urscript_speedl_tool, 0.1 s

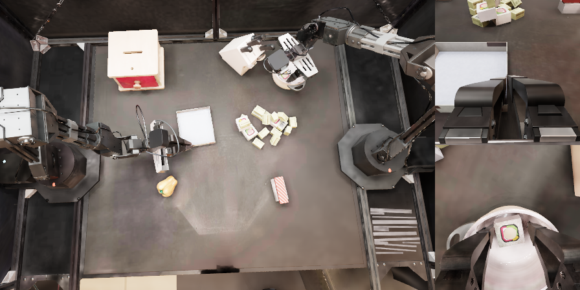R 214 880 428, -24 96 -16, -55 0 84, 42. L -89 890 196, 89 43 14, 15 -1 -99, 1. Camera 917, 0 98 22, 100 0 0

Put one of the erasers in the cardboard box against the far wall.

speedl(in_tool([-0.007, -0.001, -0.021, -0.09, -0.05, -0.02]), a=5) # right
rq_move(34) # right
speedl(in_tool([0.000, 0.000, 0.000, 0.00, 0.00, 0.00]), a=5) # left
rq_move(255) # left
